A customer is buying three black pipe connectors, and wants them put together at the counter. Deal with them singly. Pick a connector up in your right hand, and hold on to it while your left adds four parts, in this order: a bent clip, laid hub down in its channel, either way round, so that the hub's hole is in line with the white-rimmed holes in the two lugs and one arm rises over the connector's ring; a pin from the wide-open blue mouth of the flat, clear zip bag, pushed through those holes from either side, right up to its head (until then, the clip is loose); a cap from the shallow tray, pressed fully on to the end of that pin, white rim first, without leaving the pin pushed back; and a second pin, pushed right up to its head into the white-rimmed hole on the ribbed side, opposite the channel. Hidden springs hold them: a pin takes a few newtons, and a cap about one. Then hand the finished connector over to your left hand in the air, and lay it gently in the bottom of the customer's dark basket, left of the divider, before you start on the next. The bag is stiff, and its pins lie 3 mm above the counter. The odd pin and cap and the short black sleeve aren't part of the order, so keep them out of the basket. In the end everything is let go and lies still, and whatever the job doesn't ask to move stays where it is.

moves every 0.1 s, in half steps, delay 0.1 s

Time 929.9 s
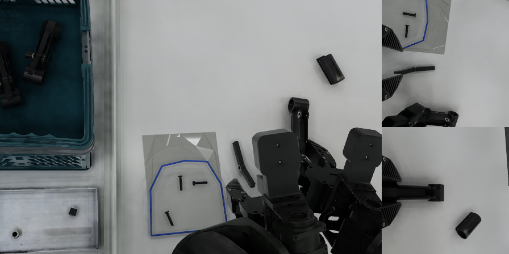C569 R601704312503573568600500496030e636623198 L569683287509587548596480518032e484612225

R500504498500500500471
R501504496500500500471
R501504496
R503504496
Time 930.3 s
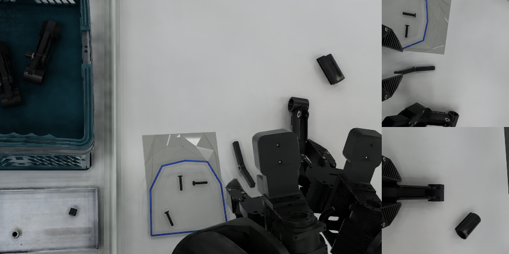C569 R601704312503573569600500496030e636623198 L569683287509587548596480518032e484612225

R503504496
R501504496
R501504496
R501504496
R501504496
R500504498
R500502498
hold
hold
R500504498
R500504498
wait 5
R501494496
R501486494
R500462490
R500438490
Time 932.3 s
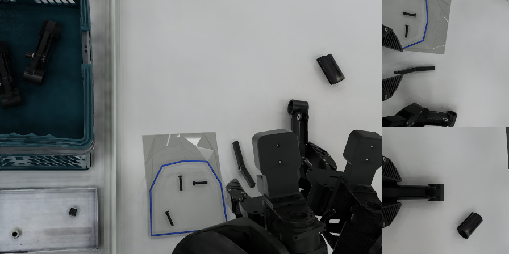C569 R601703310503574568600500496030e637623197 L569683287509587548596480518032e484612225

R495434495502484498490 L509494497
R490440499500470498490 L517488494
R487442506500446498490 L536480491
R478436513500428498490 L546476491
